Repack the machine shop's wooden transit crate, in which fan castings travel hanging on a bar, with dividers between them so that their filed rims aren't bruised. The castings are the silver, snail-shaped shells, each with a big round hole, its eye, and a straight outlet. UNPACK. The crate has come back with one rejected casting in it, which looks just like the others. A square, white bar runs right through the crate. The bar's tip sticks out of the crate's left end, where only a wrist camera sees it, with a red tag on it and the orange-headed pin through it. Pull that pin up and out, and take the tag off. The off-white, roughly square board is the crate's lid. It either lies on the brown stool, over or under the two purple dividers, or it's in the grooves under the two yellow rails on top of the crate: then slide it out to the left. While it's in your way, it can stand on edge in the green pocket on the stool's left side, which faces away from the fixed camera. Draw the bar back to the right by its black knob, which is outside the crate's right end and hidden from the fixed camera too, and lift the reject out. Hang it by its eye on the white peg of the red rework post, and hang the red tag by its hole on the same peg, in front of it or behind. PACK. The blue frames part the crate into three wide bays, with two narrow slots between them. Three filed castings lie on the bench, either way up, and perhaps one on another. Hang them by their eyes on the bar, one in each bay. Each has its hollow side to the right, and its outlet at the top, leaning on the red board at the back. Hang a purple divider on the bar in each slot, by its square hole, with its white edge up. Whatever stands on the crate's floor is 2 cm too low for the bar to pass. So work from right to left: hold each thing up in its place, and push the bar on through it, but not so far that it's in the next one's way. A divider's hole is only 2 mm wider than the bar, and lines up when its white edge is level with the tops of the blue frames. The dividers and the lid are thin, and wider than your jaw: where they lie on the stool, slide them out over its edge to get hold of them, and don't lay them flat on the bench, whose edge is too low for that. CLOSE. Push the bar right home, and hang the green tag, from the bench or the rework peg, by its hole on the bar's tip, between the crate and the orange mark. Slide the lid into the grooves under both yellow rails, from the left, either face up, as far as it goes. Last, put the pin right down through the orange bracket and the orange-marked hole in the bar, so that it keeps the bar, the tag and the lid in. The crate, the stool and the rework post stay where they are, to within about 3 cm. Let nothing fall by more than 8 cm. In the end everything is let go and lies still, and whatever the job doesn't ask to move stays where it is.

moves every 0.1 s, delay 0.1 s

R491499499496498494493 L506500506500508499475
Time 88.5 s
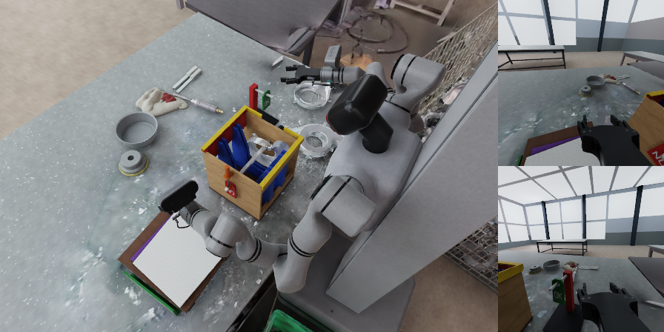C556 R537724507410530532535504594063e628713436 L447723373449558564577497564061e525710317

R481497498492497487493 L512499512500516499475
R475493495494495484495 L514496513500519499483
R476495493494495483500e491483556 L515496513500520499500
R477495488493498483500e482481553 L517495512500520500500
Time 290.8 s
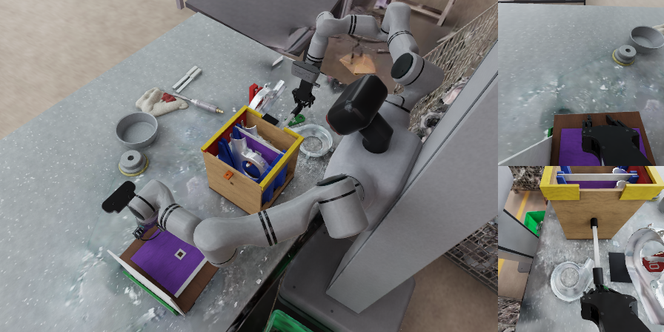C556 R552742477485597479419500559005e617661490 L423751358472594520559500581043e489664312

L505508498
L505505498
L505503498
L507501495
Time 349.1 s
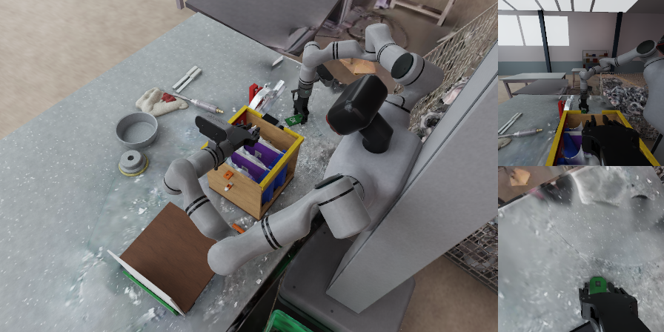C556 R558773495499600500541500409056e608676486 L508698418555534576581500441025e494683316

R504502502
R504502502
R503501502
R503501501
R503501501
R503501501
R503501501
R503501501
R503501501
R502501501
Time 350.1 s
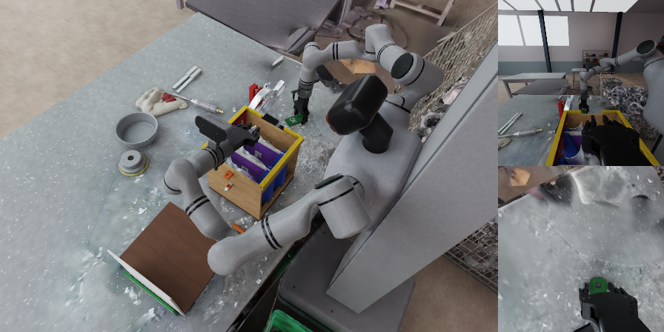C556 R558774495500600500541500409056e608676485 L508698418555534576581500441025e494683316

hold
hold
R501500500500500500460
R501500500500500500460
R501500500500500500460
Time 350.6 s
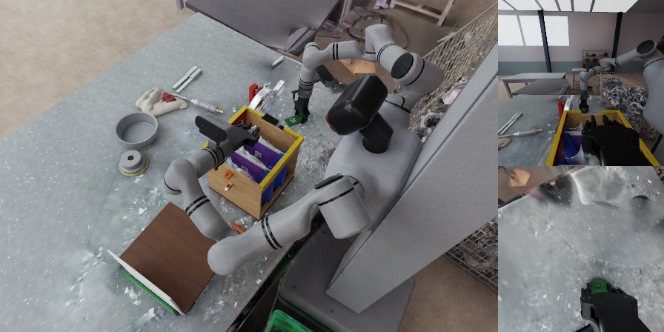C556 R559774495500600500541500409041e608676485 L508698418555534576581500441025e494683316

R500500501500500500460
R500500501500500500460
R500500501501500500460
hold
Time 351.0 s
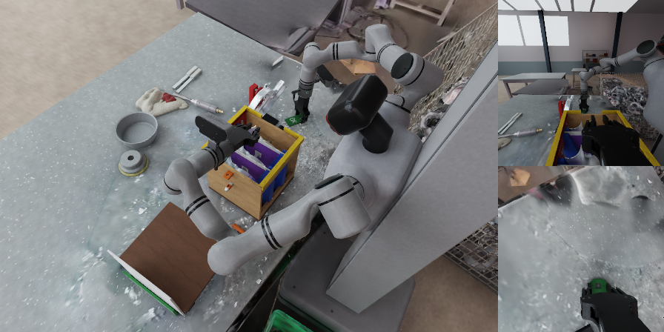C556 R559774495500600500541500409041e608676485 L508698418555534576581500441025e494683316

hold
hold
hold
R502485498499502499490 L500500500500500500532
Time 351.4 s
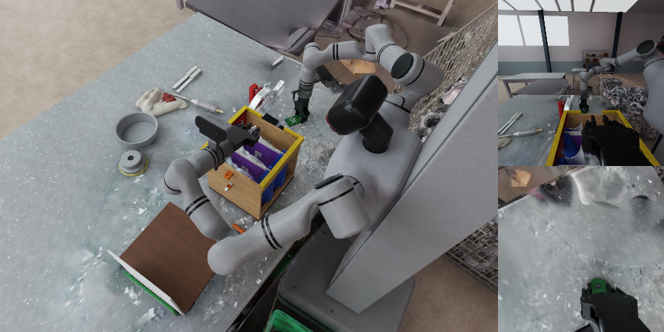C556 R558774495500600501541501409041e608675486 L508698418555534576581500441025e494683316

R503470497498503499490 L500500500500500500532
R501467498 L500500500500500500522
R505476491496508498490 L500500500500500500506
R509481482492514496490
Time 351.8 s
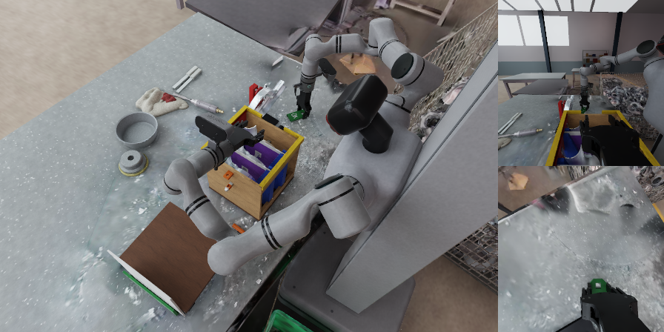C556 R560764492502600497534496406041e609672487 L508698418555534576581500441057e494683316

R510484478490516495490
R509486478491516495490
R508487478491516495490
R507487478490516495490
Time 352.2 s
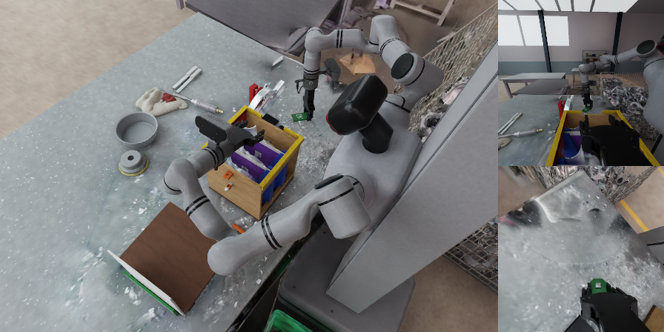C556 R564758483506598482510482402041e610670488 L508698418555534576581500441057e494683316

R506487478490516495490
R505487477491516496490
R503486477491516495490
R502486478490516495490
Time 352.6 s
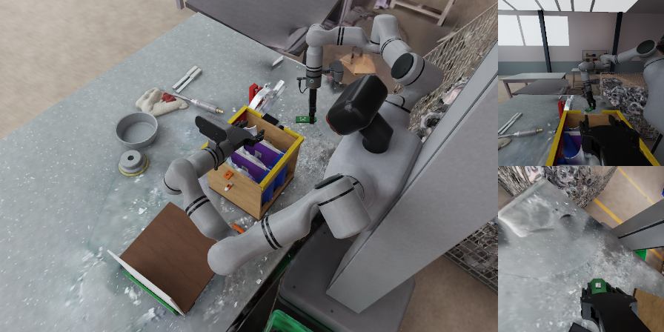C556 R567753474507594468485469406041e611670488 L508698418555534576581500441057e494683316

R498485478490516495490
R498485478490516495490
R496484478491515495490
R494483478491516495490
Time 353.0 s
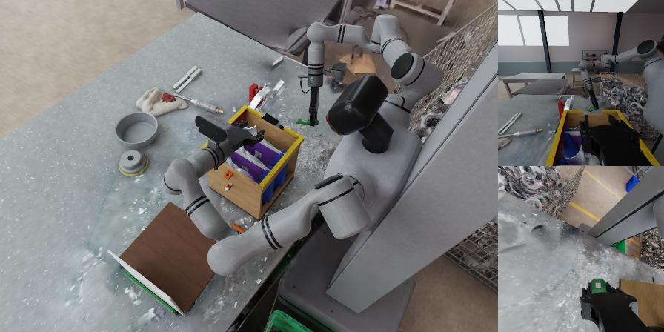C556 R566747465505589454461460417041e611670488 L508698418555534576581500441057e494683316

R491481480491516495490
R491480481491516495490
R489478482491516496490e502504499
R488477483491515496490e502504499
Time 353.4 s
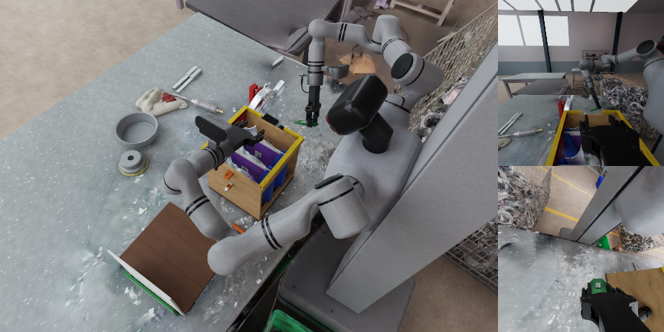C556 R562739458498582443439454436041e612670488 L508698418555534576581500441057e494683316

R487476482490515495490
R485474483490516495490
R484472485491515495490
R484471487491515495490
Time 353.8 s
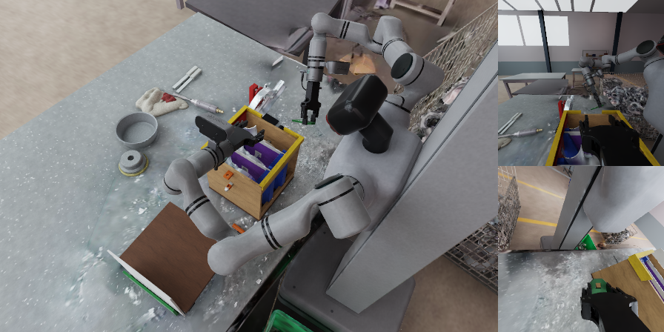C556 R556730451491574434422453458041e613670488 L508698418555534576581500441057e494683316

R481469488491515496490
R480469488491515496490
R480469488490515495490
R480469489490515495490
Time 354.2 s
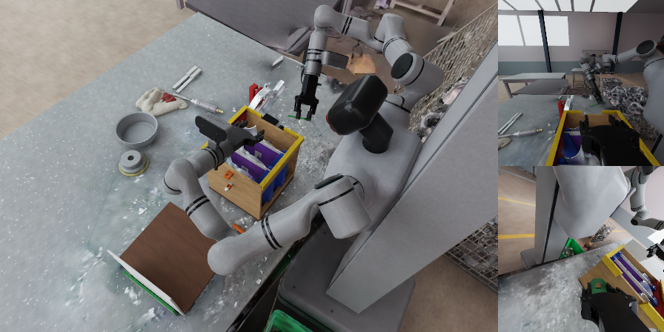C556 R548718446481566427412456484041e614669488 L508698418555534576581500441057e494683316

R487481493494509498490
R486481493494508498490
R482476490491512495490
R485481492494508498490
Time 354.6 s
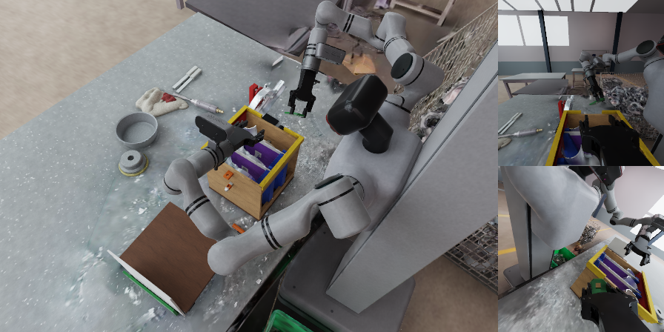C556 R541708442472558424408462505041e614668488 L508698418555534576581500441057e494683316

R485483492494508498490
R479478488491512496490
R485482491493508498490e499505499
R485485491493508497490e498507498
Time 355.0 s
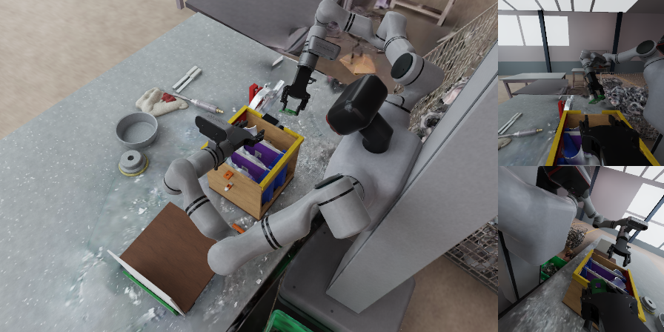C556 R535702439465553423408466519041e614668488 L508698418555534576581500441057e494683316

R479483486490511495490
R484486489493507498490
R484487488492507497490
R477485484489511494490
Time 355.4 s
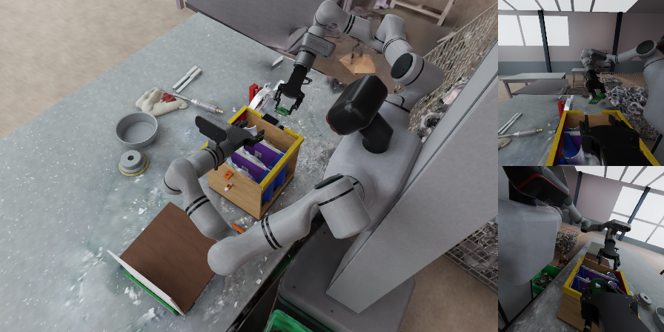C556 R529697435458547422409477535041e613670488 L508698418555534576581500441057e494683316

R483488487493507498490
R484491488494505498490
R482491486492507496490
R481490485492507497490
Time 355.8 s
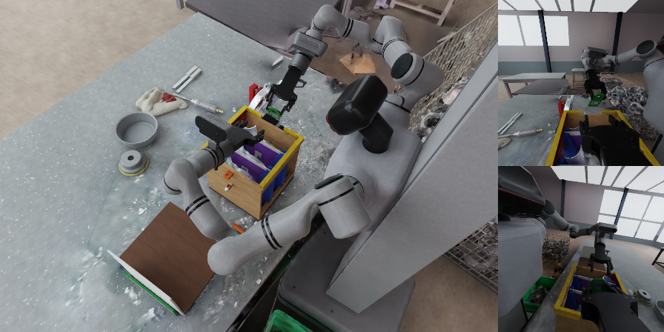C556 R521693429451541423413487548041e612671487 L508698418555534576581500441057e494683316

R490494492496504498490
R491495493497503498490
R490495493496503498490
R490495493496503499490
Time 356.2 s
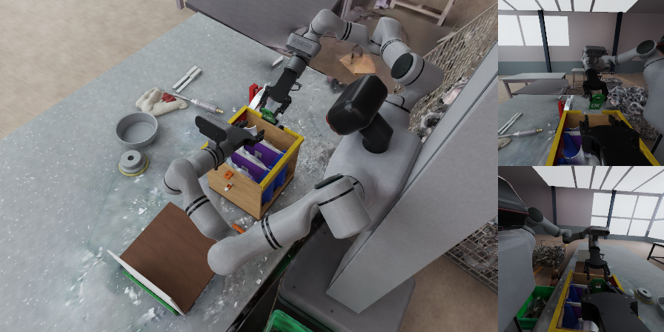C556 R516691426448538423416494554041e611672487 L508698418555534576581500441057e494683316

R493496493497503499490
R494496494498502499490
R494497495498502499490
R494497496497502499490
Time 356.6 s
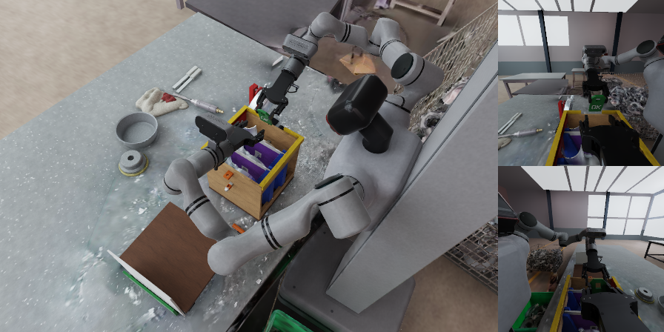C556 R514690424446536424418498557041e610672487 L508698418555534576581500441057e494683316

R495497495498502499490
R495497495498502499490
R497497497
R499498499
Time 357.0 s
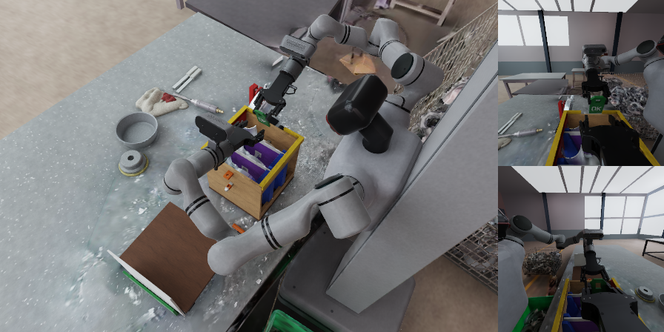C556 R512689423444535424420501559041e609672487 L508698418555534576581500441057e494683316

hold
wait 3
L507503506501500499500
L512506511501499498500
L511507510
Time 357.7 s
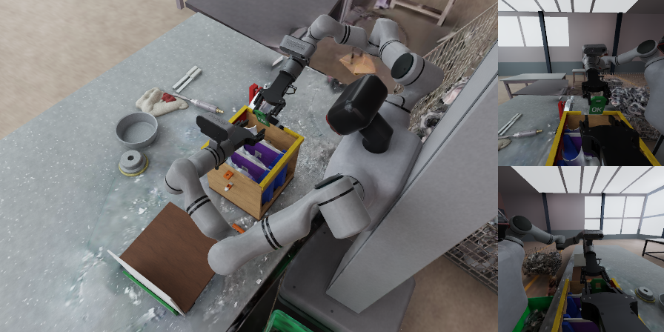C556 R512689422444535424419500559041e609672487 L510699420555533576581499442057e495684316

L508505509
L507504509501499499500
L507504508
L505504506
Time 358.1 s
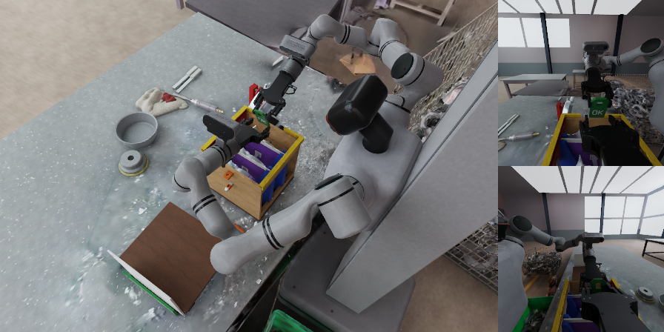C556 R512689422444535424419500559041e609672487 L513701423555532577582499442057e496686317

L505503505
L505502505
L505502505
L505502506
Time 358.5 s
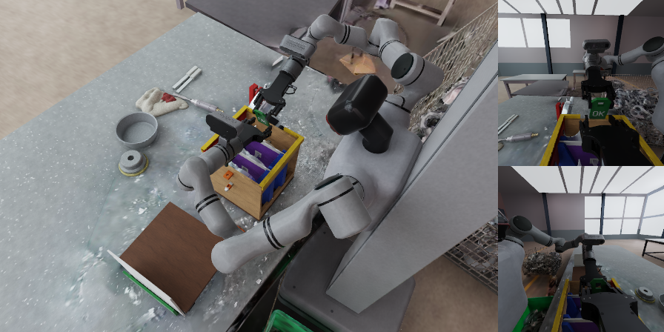C556 R512689422444535424419500559041e609672487 L515702425555532577582499443057e497688318

L504502505
L502501503
hold
hold
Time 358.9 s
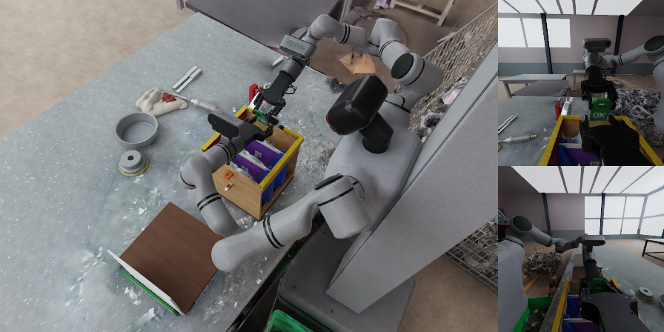C556 R512689422444535424419500559041e609672487 L515702426555532577582499442057e497688319

hold
L501500500500500500460
L500500500500500500460
L500500500500500500460
L501500500500500499460
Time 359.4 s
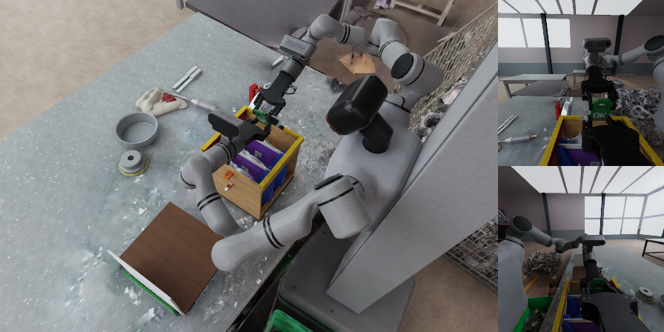C556 R512689422445535424419500559041e609672487 L515702426555532577582499443041e497688319

L501500500500500499460
L500500500500500500460
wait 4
R500500500500500500519
R500500500500500500519
R500500500500500500517
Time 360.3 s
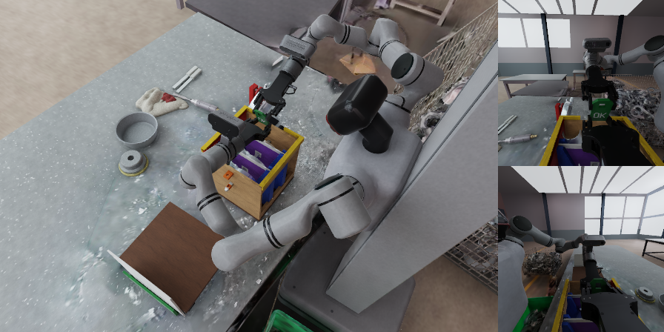C556 R512689422444534424420500559057e609672487 L515702426555532577582499443041e497688319

hold
hold
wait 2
R509496512
R517492523
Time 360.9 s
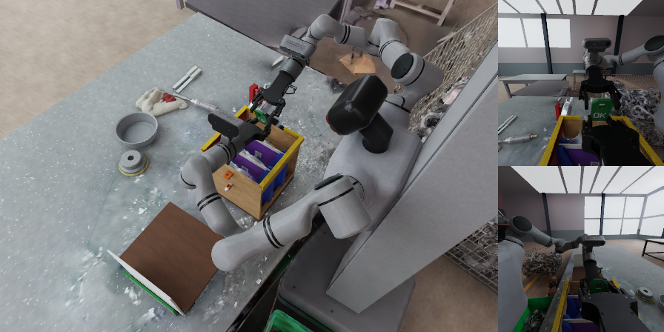C556 R513688423445534424419500559059e611672487 L515702426555532577582499443041e497688319

R516493524
R517504517504500496500 L490504490499501501490
R520514514508500494500 L479508480498501502490
R522518514509501494500 L473508475498501502490
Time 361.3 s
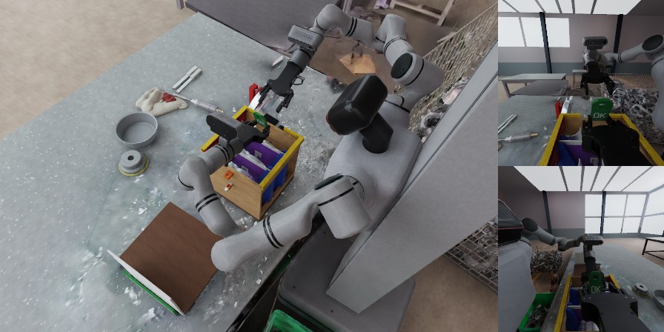C556 R521688431446540426419500559059e616668488 L511704422555534576581499442041e496687318

R515513510506501495500 L482505482
R515513510507500495500 L482502483498500501490
R520517511509500494500 L478500479498501503490
R523520513510501493500 L472500476498500504490
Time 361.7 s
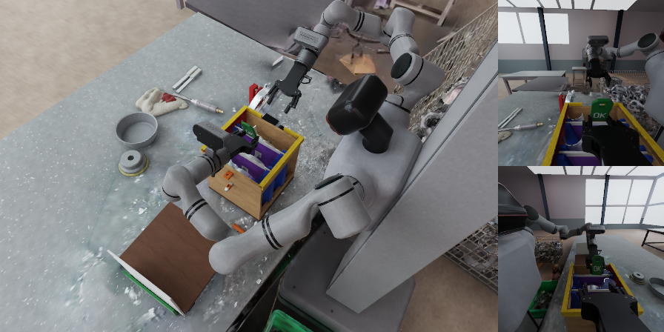C556 R528694434450551431419500559059e620663489 L502706414555537575581500441041e495683316

R516515510507501495500 L481499483
R517514511506500495500e508494499 L482498482499500502490
R521516512508500493500 L478497477498500503490
R524518514509500493500 L473496474497499504490
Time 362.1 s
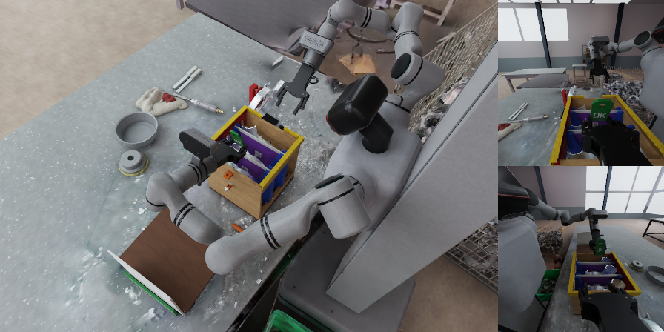C556 R535700438454562437419500559059e625659489 L494706405553541574581501441041e493679315

R517513510507500495500 L482496482499499503490
R518513511507501495500 L485501480499499502490e499496498
R522515513509501494500 L483506474498499502490
R525517516510501493500 L480510470496499503490
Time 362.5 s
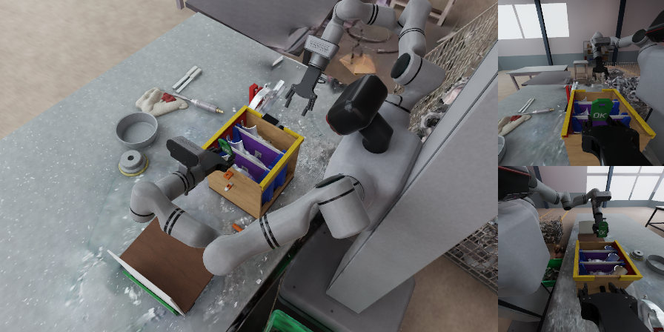C556 R543706443459572444419500559059e629655488 L486706396550545574582503442041e491675313

R517512512507500495500 L486506479497499502490
R507505506503500498500 L490512482497499502490
R502501502 L491521479497500503490
L489526474496499502490
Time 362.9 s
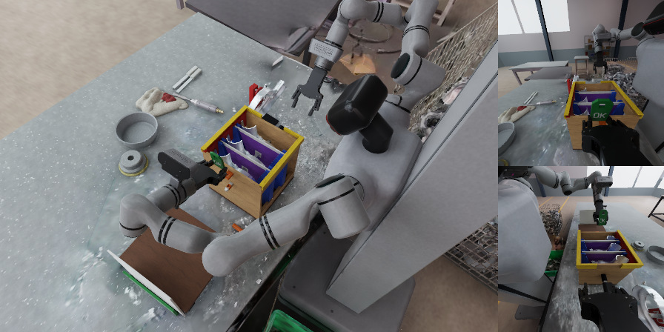C556 R547709445462577448419500559059e631652488 L481712388548550572582504443041e491673312

L493518482497499501490
L497521488497500501490
L498529489496501502490
L499536488495500501490
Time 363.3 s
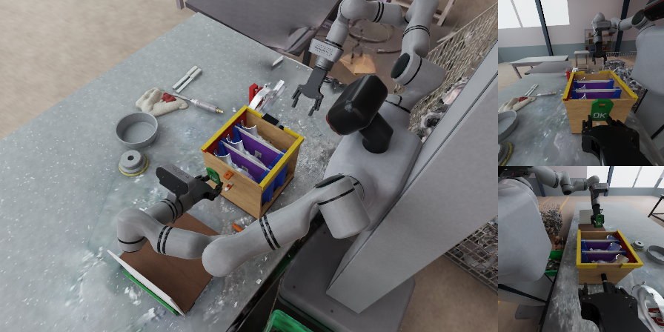C556 R547709445462577448419500559059e631652488 L478722381546555570582503443041e491673312

L500524493
L503525498497501501490
L504532501496502502490
L505538501496501501490
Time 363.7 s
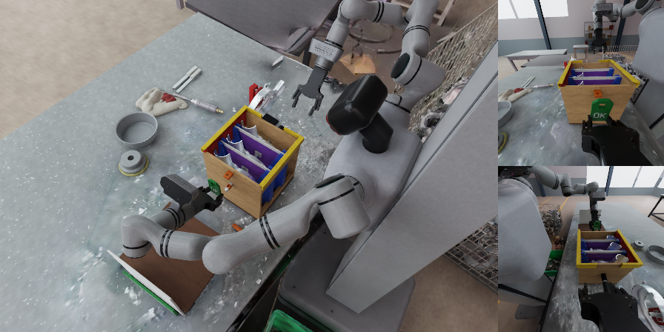C556 R547709446462577449419500559059e631652488 L479734379545559567582502442041e492676314

L504526502
L506522504498501500490
L506521506498502501490
L506521506498501501490
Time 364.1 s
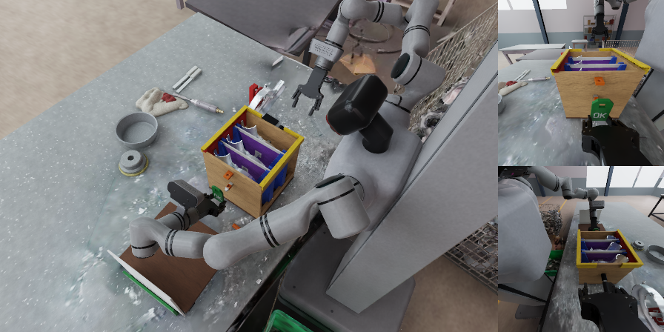C556 R547709446462577449419500559059e631652488 L480745381545562564581501441041e492680318

L504517505498501500490
L504514503
L503509503
L503506504
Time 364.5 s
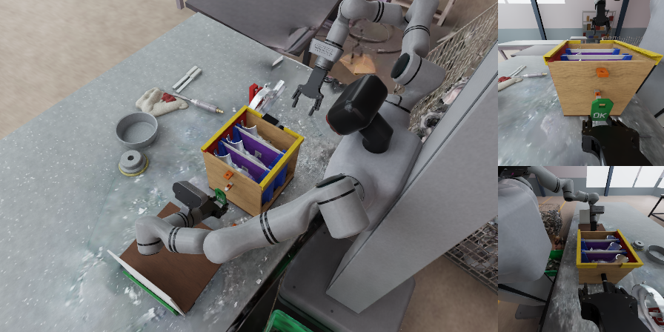C556 R547709446462577449419500559059e631652488 L481749382546563563581500441041e493681320

L504506504
L504506504
L504507502
L504506503
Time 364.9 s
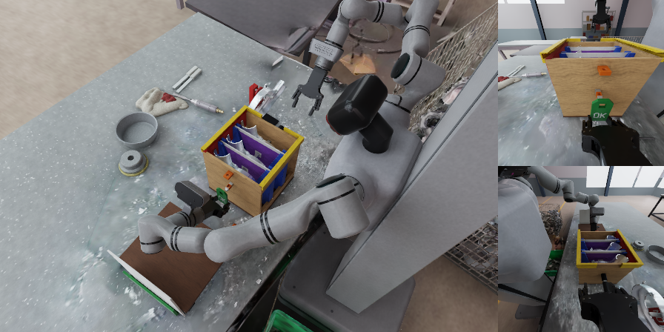C556 R547709446462577449419500559059e631652488 L482751383546563563581500441041e493683321

L504506503499500500490
L503504502
L501502500
hold
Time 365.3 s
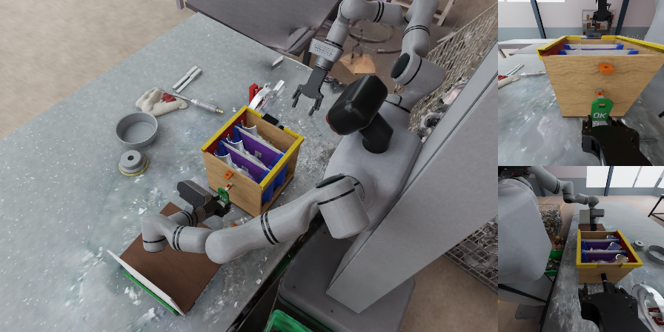C556 R547709446462577449419500559059e631652488 L483753384546564562581500441041e494683321

hold
hold
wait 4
L502501503
L504501505
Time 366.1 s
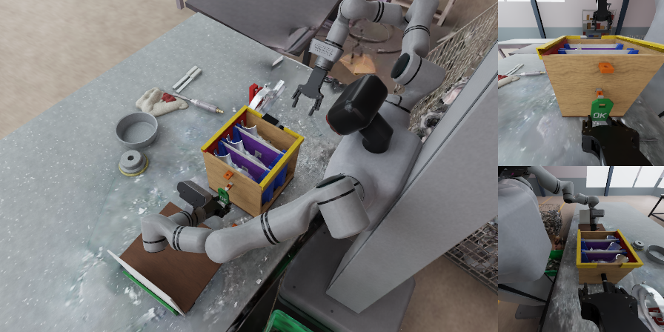C556 R547709446462577449419500559059e631652488 L483753384546564562580500441041e494684321

L505501506
L505501506
L505501507
L506501507
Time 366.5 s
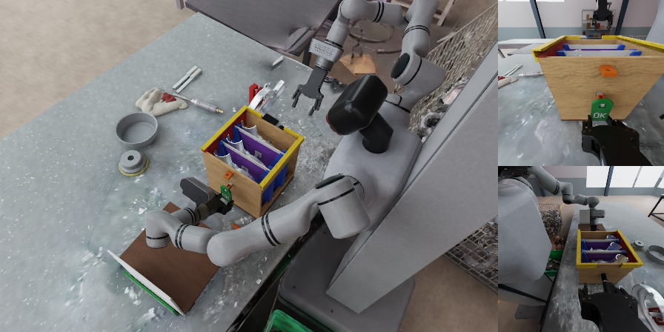C556 R547709446462577449419500559059e631652488 L486753387546564562580500440041e495685320

L506501507
L505501506
L503501505
L503501504
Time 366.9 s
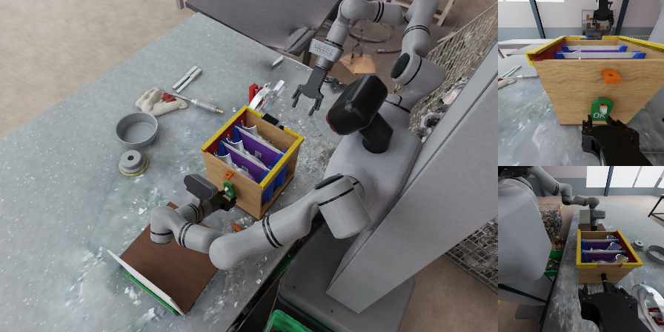C556 R547709446462577449419500559059e631652488 L488753390546564562580500440041e496687319

L504501505
L504501505
L503501504
L501501502
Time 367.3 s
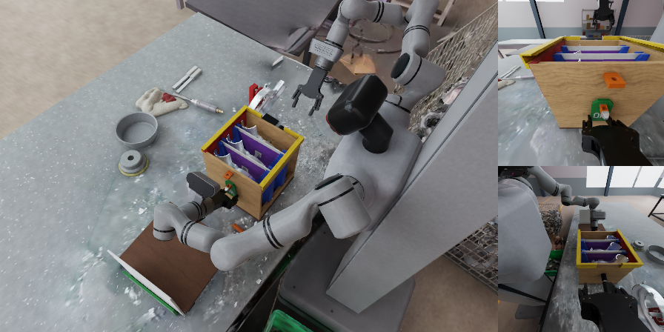C556 R547709446462577449419500559059e631652488 L489753392546564562580500440041e497687318

hold
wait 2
L500500500501500500515
L500500500501500500515
L500500500500500500513
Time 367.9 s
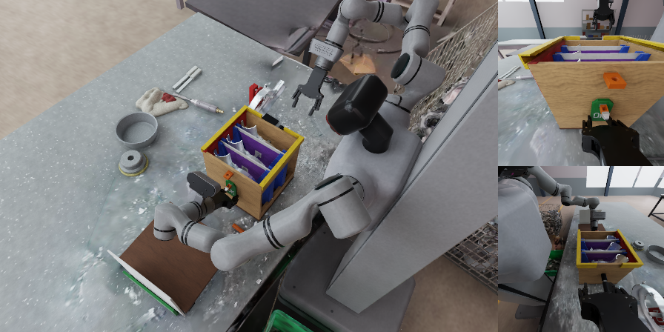C556 R547709446462577449419500559059e631652488 L489754392546564562580500440052e497688318

hold
hold
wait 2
L493498491
L486496481
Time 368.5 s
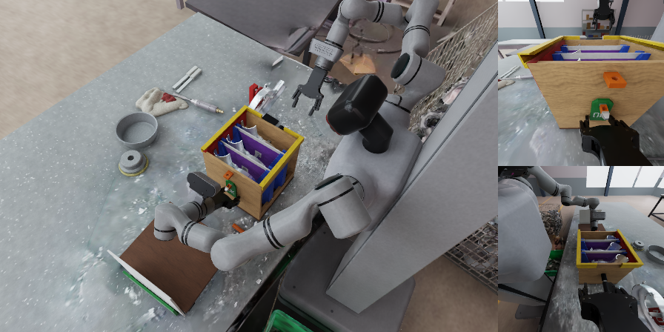C556 R547709446462577449419500559059e631652488 L489753391546563562580500440054e496687318

L480490475499495499500
L479485475499492499500
L481486475499493499500
L482486474499491499500
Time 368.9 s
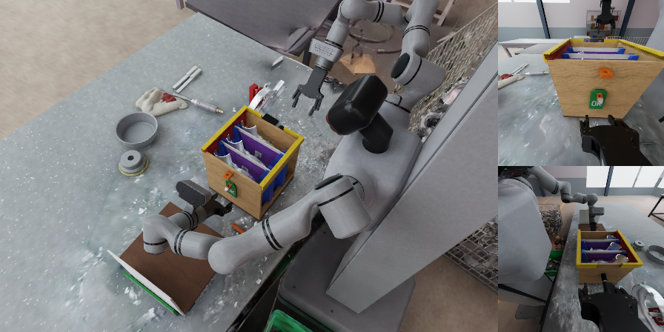C556 R548709446462577449419500559059e631652488 L481749381542564564584498446054e496683313

L481483474499488500500
L480483470498487500500
L485489479498492500500
L485490479498491500500
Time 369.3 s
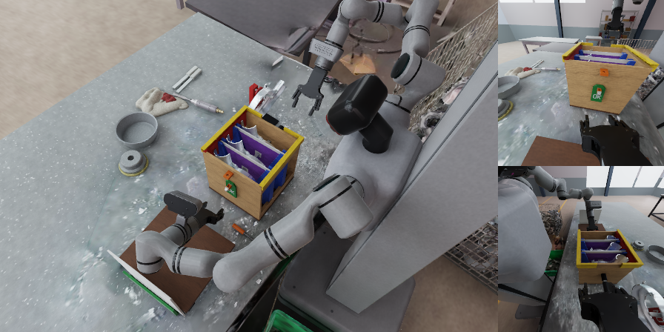C556 R548709446462577449419500559059e631652488 L474743371533565568591497459054e498680304

L483487476498488499500
L481487470497487500500
L481487471497486501500
L481487469497485501500
